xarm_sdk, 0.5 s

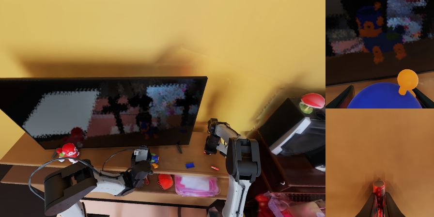R 390 -311 17, -5 0 -100, -96 29 5, 9. L 325 81 103, 96 1 -27, -1 -100 -5, 55. Camera -57 -34 836, 70 3 -71, 6 -100 2
right.set_servo_cartesian([390.4, -311.0, 16.6, 177.4, -0.7, -106.9])
right.set_gripper_position(79)
left.set_servo_cartesian([325.1, 81.0, 102.7, -170.0, -74.0, -10.1])
left.set_gripper_position(476)

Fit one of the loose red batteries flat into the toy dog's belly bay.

right.set_servo_cartesian([353.4, -289.5, 79.9, 182.0, -1.4, -100.0])
right.set_gripper_position(0)
left.set_servo_cartesian([297.8, 76.6, 127.6, -209.1, -59.7, 16.6])
left.set_gripper_position(121)
